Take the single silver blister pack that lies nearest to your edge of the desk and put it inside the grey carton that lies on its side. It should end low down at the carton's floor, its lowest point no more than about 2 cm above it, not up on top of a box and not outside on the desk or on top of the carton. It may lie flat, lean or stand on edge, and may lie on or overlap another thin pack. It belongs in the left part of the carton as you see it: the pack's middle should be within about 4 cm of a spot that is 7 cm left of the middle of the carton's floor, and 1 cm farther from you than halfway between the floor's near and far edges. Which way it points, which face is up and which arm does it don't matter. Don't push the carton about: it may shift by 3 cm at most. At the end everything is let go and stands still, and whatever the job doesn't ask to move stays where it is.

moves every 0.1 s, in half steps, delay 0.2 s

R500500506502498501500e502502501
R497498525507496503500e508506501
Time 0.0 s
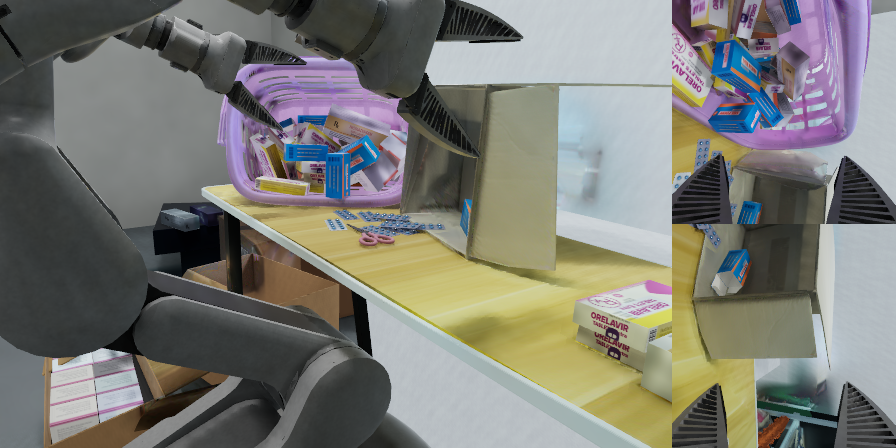C515 R543503393581537546532407519119e402506321 L479506501580540545535408519119e350506411

R494498549516492504500e516512502
R491496574523488507500e526516504
R488494592528484511500e536522505
R482490609532480512500e548528508
R477486622535478515500e555528508
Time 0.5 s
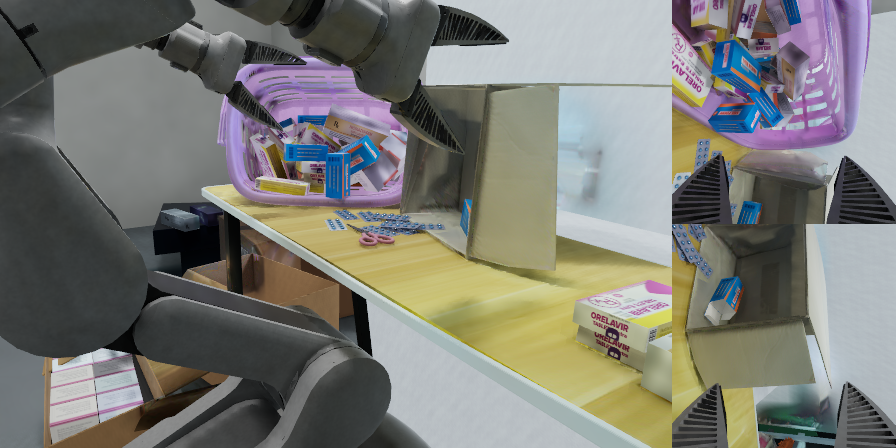C515 R541503405575534556535407509119e405508322 L479506501580540545535408519119e350506411

R469488630535476520500e563530509
R464488632536476523500e568528511
R457492634535474526500e573526511
R452500630531472531500e581526512
R449508626526472533500e587522514
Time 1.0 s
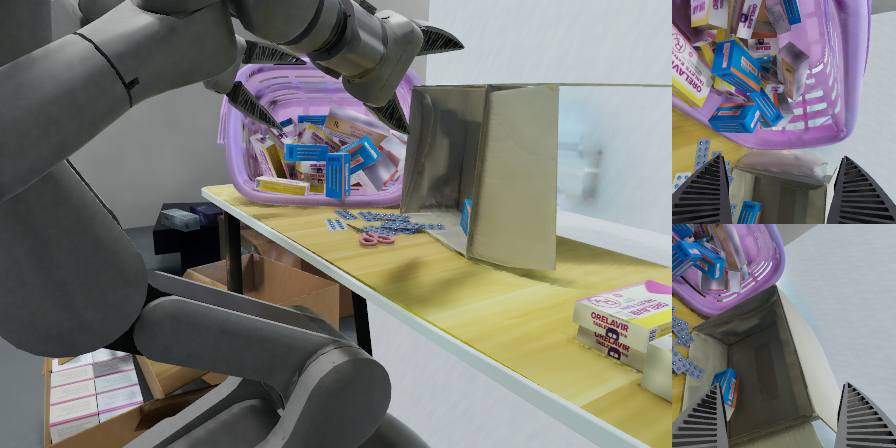C515 R531501437555524580552415490119e419514324 L479506501580540545535408519119e350506411

R446518618519474535500e587518514
R446530608514476535500e589512513
R448544596507476537500e590508511
R451560582500478539500e592502512
R457568567495482536500e590498511
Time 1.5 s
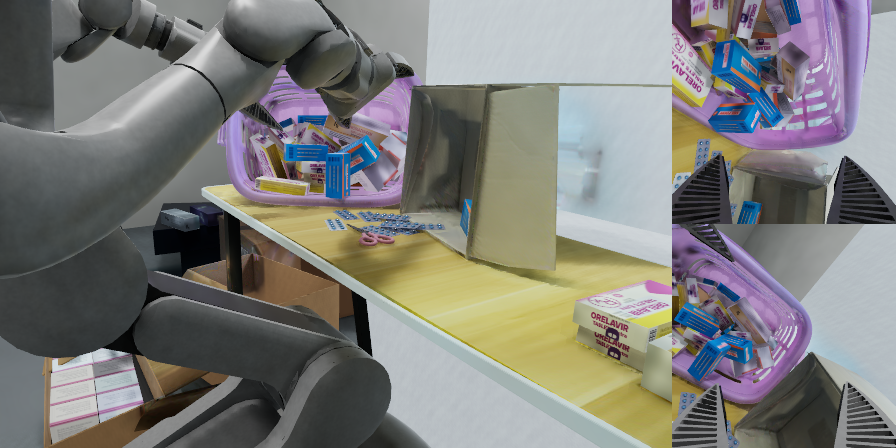C515 R514507468525520595579440492119e439519327 L479506501580540545535408519119e350506411

R465578553489486534500e586492510
R473586537483488532500e584488509
R481590523480490531500e580484509
R492590510478494528500e574482507
R499586497477498526500e567480504
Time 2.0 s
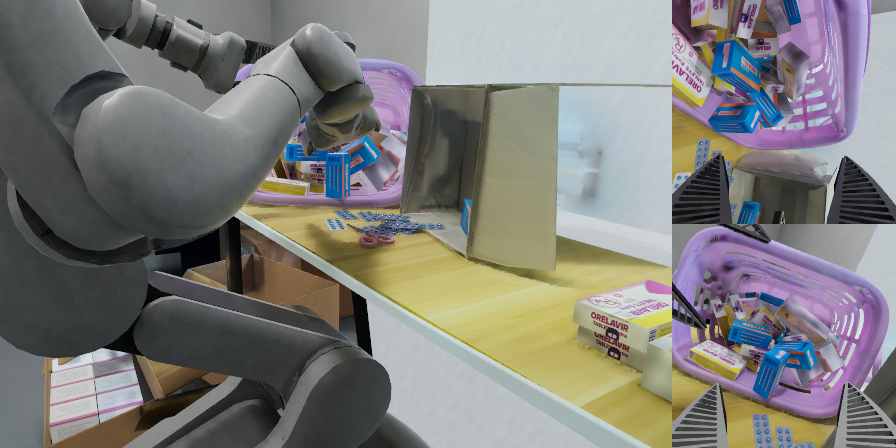C515 R500526483501532595595471509119e459518329 L479506501580540545535408519119e350506411

R506580490479500522500e559480503
R510572485480500518500e552480503
R513562482482502514500e544482502
R513548482485502511500e535484503
R510536485488502508500e527488502
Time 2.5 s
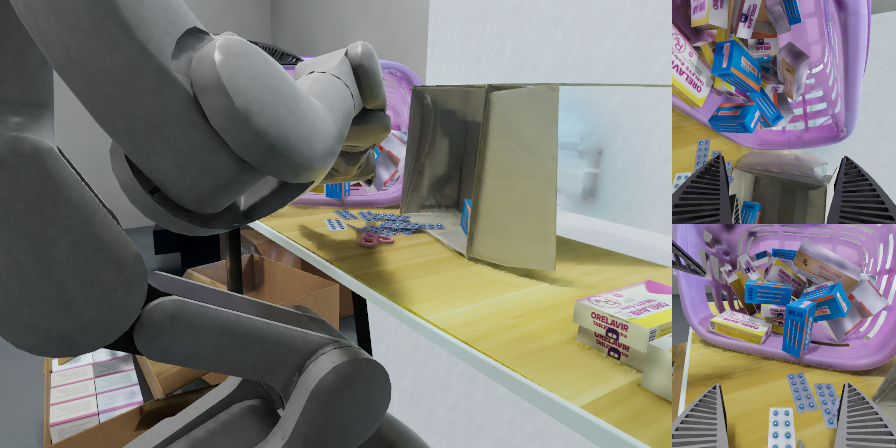C515 R497545482490546588599493515119e473514330 L479506501580540545535408519119e350506411

R510522491492502505500e516492502
R508508497e507496503
R503502499
hold
hold
